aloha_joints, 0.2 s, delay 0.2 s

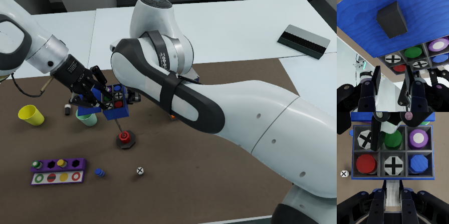R joints 51 24 -19 -75 25 107 -65, 534 92 268, -4 34 -94, 100 9 -1, 19. L joints -22 -2 4 -101 -31 94 -77, 494 157 324, -19 -49 -85, 93 -37 0, 40. Camera 145 -5 810, 51 -5 -86, -10 -99 0
[-0.381, -0.029, 0.075, -1.761, -0.546, 1.646, -1.351, 0.45, 0.895, 0.420, -0.337, -1.315, 0.442, 1.872, -1.136, 0.22]

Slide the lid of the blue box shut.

[-0.303, -0.157, 0.094, -1.812, -0.508, 1.752, -1.680, 0.45, 0.895, 0.420, -0.337, -1.315, 0.442, 1.872, -1.136, 0.00]
